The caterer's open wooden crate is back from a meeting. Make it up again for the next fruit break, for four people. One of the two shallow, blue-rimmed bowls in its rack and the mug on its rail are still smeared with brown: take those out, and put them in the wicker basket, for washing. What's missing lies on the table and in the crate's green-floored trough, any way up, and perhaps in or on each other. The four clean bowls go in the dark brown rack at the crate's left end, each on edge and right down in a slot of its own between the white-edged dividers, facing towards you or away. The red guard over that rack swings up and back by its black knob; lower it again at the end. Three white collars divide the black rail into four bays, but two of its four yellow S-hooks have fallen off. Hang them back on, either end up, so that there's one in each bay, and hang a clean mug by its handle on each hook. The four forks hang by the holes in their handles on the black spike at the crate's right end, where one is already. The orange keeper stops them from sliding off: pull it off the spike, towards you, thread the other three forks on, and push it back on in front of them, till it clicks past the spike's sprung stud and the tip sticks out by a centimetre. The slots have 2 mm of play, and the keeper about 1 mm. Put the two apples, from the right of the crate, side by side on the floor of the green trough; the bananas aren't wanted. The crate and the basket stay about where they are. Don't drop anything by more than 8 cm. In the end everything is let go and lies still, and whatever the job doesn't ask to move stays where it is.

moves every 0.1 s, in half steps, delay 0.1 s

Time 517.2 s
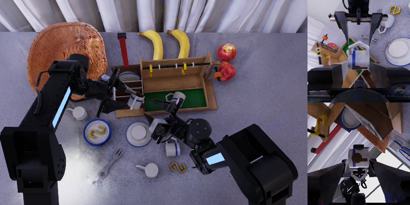C566 R500667321422511562458565437054 L483664329585553500457568441044

R613470467486526493500 L407466535545510540490
R624468475483536493500 L391482538548514550490
R628478478477540490500 L387492539548518554490
R630480478475542490500 L387504541544522558490
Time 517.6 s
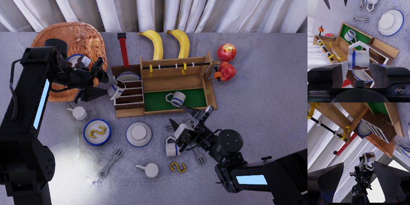C566 R523660316437520575449562441054 L465657337568572514435569467044

R630482476473544490500 L387518539540522559490
R630484474471544492500 L385530537533524563490
R631486472468546494500 L382528543531526563490
R625490471470546494500 L382532543527528562490
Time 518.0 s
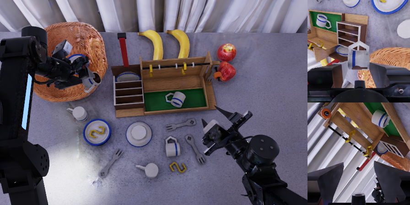C566 R549654312463534587436558450054 L444659345543587526411546493044

R616488473470544496500 L383538539521528564490
R590488479478534496500 L395554534516524559490
R565490483484526499500 L407564531510522553490
R531498488490512501500 L432574527507516539490
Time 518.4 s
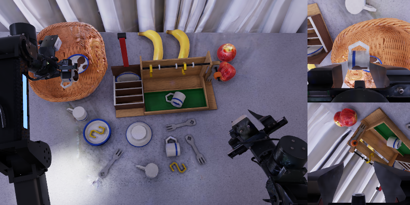C566 R567652308485547587427554459054 L426668351516594531402513512044

R512496495496504502500 L448576524506510529490
R500496500 L469576516507504517490
R496492502 L479566516507502513490
R496490502 L486538523509500509490
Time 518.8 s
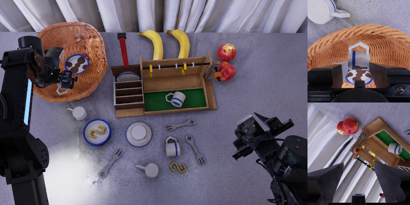C566 R569652307488549586426553459054 L420683352508595530402503518044

R496490502 L489528517508500507490
R496492502 L494524506
R496496500 L494514502
L494502506
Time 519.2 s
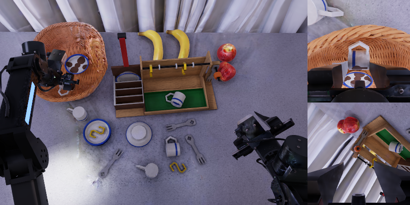C566 R569651307487548587426553459054 L419687353507594532402501518044

L493500508
L494500506
L494498506
L494500506
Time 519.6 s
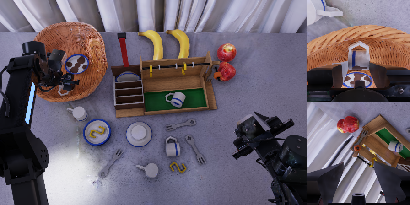C566 R569651307487548587426553459054 L419687353506594533402500518044

L496500504
hold
hold
hold
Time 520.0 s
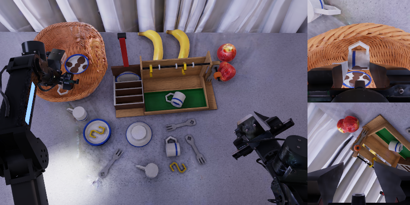C566 R569651307487548587426553459054 L418687354505594534402499518044

hold
hold
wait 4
R494506520499506508500 L500500500500500500520
R489512539497510518500 L500500498500500500520
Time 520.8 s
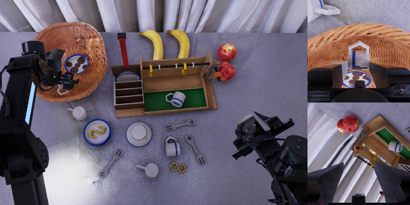C566 R568652308486549586425551459054 L418687354505594534402499518045

R485516569496522532493 L500500498500500500517
R479516589497528542493
R476518600496536548491 L499478490
R476518604496538552495 L497456482
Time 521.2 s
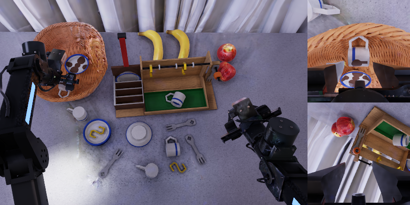C566 R563657322486550585410530468046 L419687353505594533402499518062

R478522601498538550493 L498430468
R479526597498538546495 L497416458
R488524579500528530500 L507428428
R495520564501518518500 L517444403498500502500
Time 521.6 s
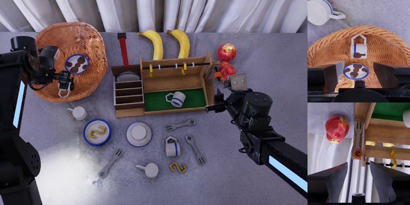C566 R557662340490549586401503487039 L418672345505594534401499517062

R503512534502510506500 L525450382500498504500
R505506512 L526448376504498506500
R506502504 L526444370504498506500
R506502502 L526444370504498506500
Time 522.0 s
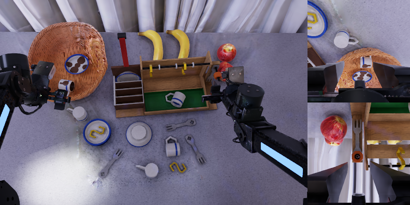C566 R557663344491549587401499490039 L423663320502594533401496516062

R506502502 L528448372504498506500
R506502502 L528452376
R504502502 L522464401
L516474423500500502500
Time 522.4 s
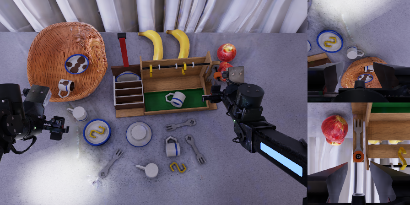C566 R558664344492549587400500491039 L427653298499593536401493515062

L507488456
L504496480
L500502494
L500502494
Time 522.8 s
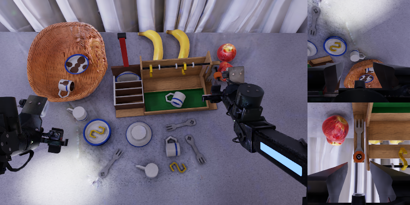C566 R558664344492548587400500491039 L428651293498594535401493515062

L500502494
L500502494
L500500496
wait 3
R499510514
R498518530
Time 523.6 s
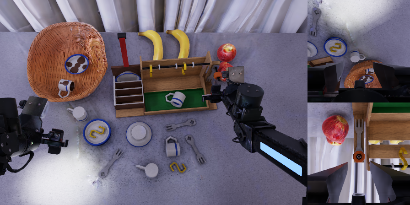C566 R558664345492548587400500491039 L428651292498594535401493515062

R498518532
R498514528
R498510524
R498512520
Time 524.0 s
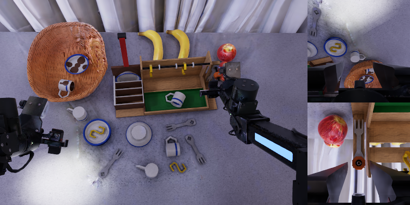C566 R557667351492548587400500491039 L428651292498594535401493515062

R499508512
R502504504
hold
hold
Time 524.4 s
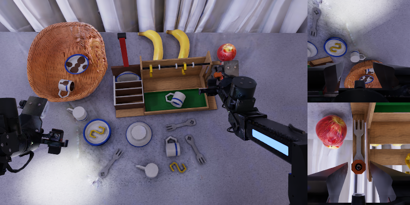C566 R557668352492548587400500491039 L428651292498594535401493515062

hold
R502500500500500502461
R500502500500500502461
R500502500500500502475
R500500500500500500477
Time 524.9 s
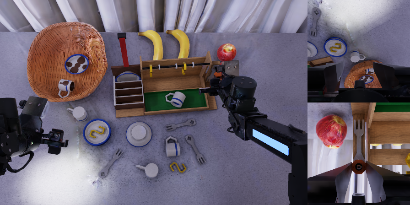C566 R557668352492548587400500491024 L428651292498594535401493515062

R500500500498500500477
R502502500498500500477
hold
hold
hold
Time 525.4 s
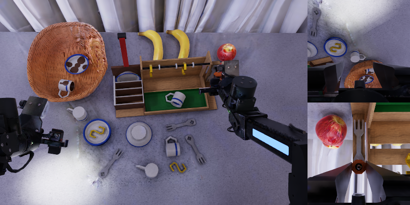C566 R557668352492549587400500491024 L428651292498594535401493515062

R501500488
R502502474
R503502464
R505502460
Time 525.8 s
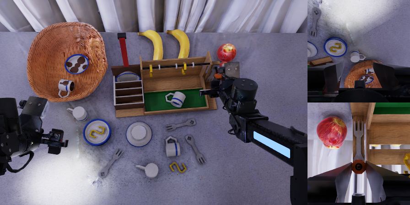C566 R557668349491549587400499490024 L428651292498594535401493515062

R508506448
R511510437
R523536438
R534554448
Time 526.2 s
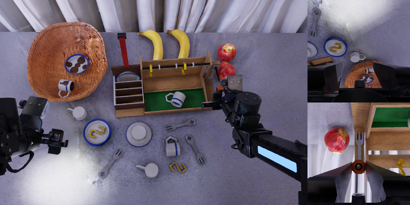C566 R560672338493550586400500492024 L428651292498594535401493515062

R544580449
R544594447
R531580462506496500490
R515562481508496499490
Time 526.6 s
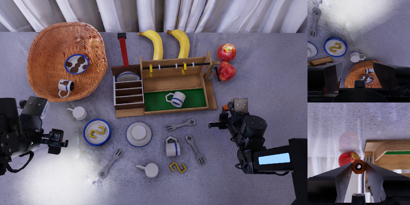C566 R569691327493552585400499493024 L428651292498594535401493515062

R500536498508496499490
R496526500506498500490
R496508502
hold
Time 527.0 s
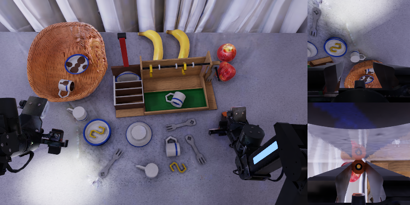C566 R570697327493549587400500492024 L428651292498594535401493515062

hold
hold
R498500498500498500514
R498500498500498500512
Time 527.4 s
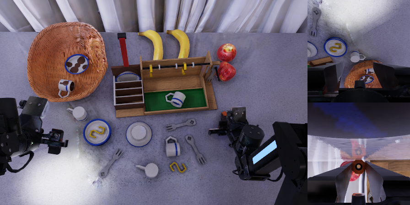C566 R569697327492549587400499492024 L428651292498594535401493515062

R498500498500498500510
hold
R503490482
R505480464
